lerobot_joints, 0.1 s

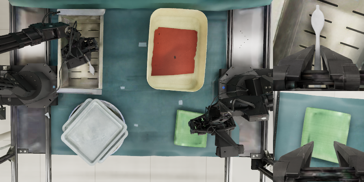R joints 14 -21 48 41 63 -101, -174 -266 157, -58 -4 -81, -10 99 3, 37. L joints 46 7 44 -28 53 137, 126 235 35, -38 -16 -91, -33 94 -3, 6. Camera 3 -3 859, -2 1 -100, 2 -100 -1
{"right_j1.pos": 14.2, "right_j2.pos": -21.2, "right_j3.pos": 47.7, "right_j4.pos": 41.0, "right_j5.pos": 62.9, "right_j6.pos": -100.7, "right_grip.pos": 60, "left_j1.pos": 45.7, "left_j2.pos": 6.9, "left_j3.pos": 44.0, "left_j4.pos": -28.0, "left_j5.pos": 52.9, "left_j6.pos": 136.7, "left_grip.pos": 11}

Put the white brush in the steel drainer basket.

{"right_j1.pos": 14.2, "right_j2.pos": -21.2, "right_j3.pos": 47.7, "right_j4.pos": 41.0, "right_j5.pos": 62.9, "right_j6.pos": -100.7, "right_grip.pos": 62, "left_j1.pos": 46.1, "left_j2.pos": 8.0, "left_j3.pos": 44.3, "left_j4.pos": -27.9, "left_j5.pos": 52.9, "left_j6.pos": 136.8, "left_grip.pos": 0}
